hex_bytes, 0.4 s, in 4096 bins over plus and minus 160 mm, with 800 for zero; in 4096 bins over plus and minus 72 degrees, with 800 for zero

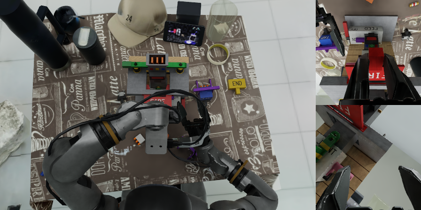R 76 677 196, -34 -50 79, 78 -62 -5, 60. L -14 631 152, 1 97 24, -100 1 2, 16. Camera 873, -2 96 27, 100 2 0

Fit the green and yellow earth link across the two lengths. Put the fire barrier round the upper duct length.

800800800800800800437792808821800800800FFF
